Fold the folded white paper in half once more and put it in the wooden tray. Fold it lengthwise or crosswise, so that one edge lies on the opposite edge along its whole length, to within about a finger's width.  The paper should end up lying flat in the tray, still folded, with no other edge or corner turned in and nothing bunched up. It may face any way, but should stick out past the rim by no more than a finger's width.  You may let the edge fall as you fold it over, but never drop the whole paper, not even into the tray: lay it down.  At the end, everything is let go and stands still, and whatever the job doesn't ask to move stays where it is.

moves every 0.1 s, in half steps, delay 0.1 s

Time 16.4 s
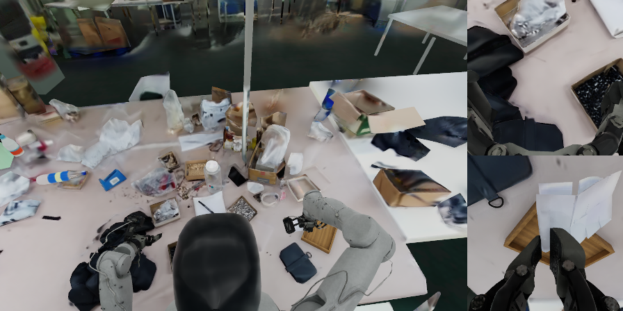C547 R581780378500600501487499599008e591667317 L388763369514560578598501481121e401753249

R559494516502526498493e494498504
R557504512502526498493e491502509
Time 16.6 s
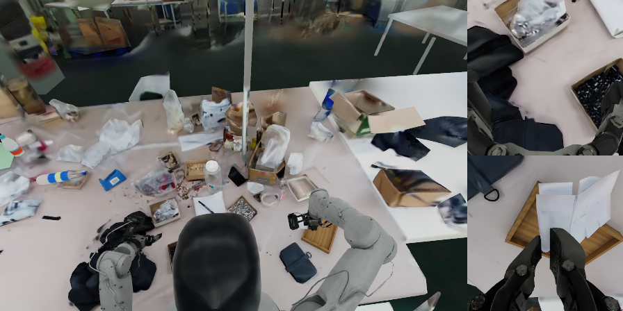C547 R587780380500600502498498600008e591667317 L388763369514560578598501481121e401753249

R567506515502532498493
R551504514502522496493
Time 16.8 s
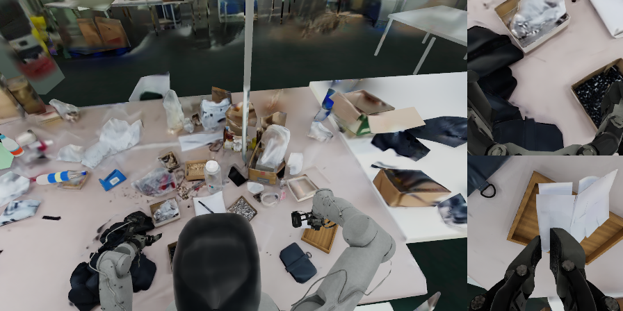C547 R592781381500600502508498600008e591668318 L388763369514560578598501481121e401753249

R548514507500524496493
R556526508502534500493
